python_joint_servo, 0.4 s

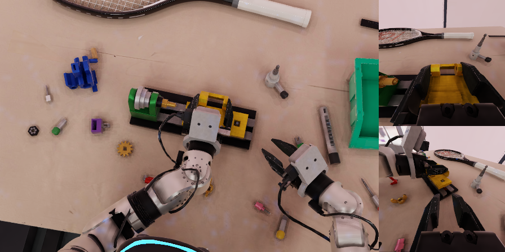R joints -19 -53 21 10 41 -1 43, 317 -126 68, 53 79 -30, 83 -55 2, 24. L joints -35 3 -37 13 -28 15 46, 386 1 64, 97 -1 -23, 0 -100 2, 56. Camera 81 -19 936, 27 6 -96, 22 -98 0
right.servo_j([-0.331, -0.922, 0.364, 0.168, 0.716, -0.024, 0.754])
right.gripper.move(0.024)
left.servo_j([-0.619, 0.051, -0.644, 0.224, -0.487, 0.259, 0.806])
left.gripper.move(0.056)

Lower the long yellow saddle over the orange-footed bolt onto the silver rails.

left.servo_j([-0.613, 0.041, -0.651, 0.283, -0.472, 0.206, 0.787])
left.gripper.move(0.015)
